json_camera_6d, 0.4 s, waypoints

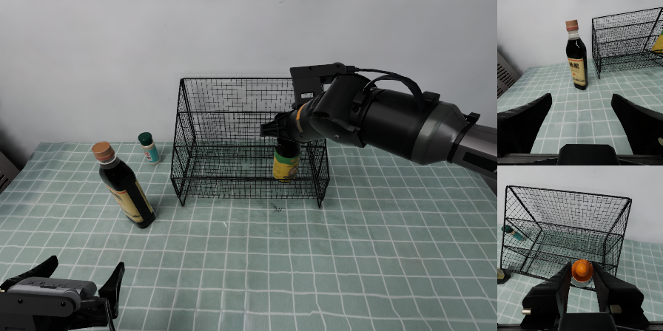R 84 -70 507, -11 -2 99, 98 -14 11, 32. L -262 166 412, 1 -44 90, 99 12 5, 100. Camera 553, -2 -69 -73
{"right": {"position": [0.084, -0.070, 0.507], "rotation": [-0.136, -0.990, -0.036, 0.984, -0.139, 0.109], "gripper": 0.032}, "left": {"position": [-0.262, 0.166, 0.412], "rotation": [0.127, -0.891, -0.437, 0.992, 0.118, 0.048], "gripper": 0.100}}

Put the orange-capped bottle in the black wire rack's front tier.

{"right": {"position": [0.084, -0.048, 0.533], "rotation": [-0.143, -0.989, -0.025, 0.984, -0.145, 0.106], "gripper": 0.000}, "left": {"position": [-0.262, 0.166, 0.412], "rotation": [0.127, -0.891, -0.437, 0.992, 0.118, 0.048], "gripper": 0.100}}
